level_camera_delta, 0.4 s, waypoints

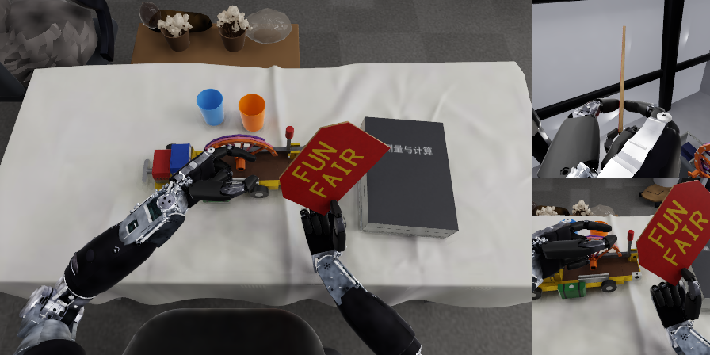R 119 596 231, -11 -90 41, -11 42 90, 4, tips 28 29 140, 16 55 138, 2 26 75, -14 30 76, -32 34 79. L -24 528 258, 98 -13 12, -8 28 96, 36, tips -16 19 141, -5 78 137, 6 33 70, 22 35 69, 39 39 69. Camera 772, 0 91 42, 100 0 0

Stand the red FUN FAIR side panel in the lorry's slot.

R482496505507503503496i500500500m500500500 L501500500500500500497t500500500i500500500
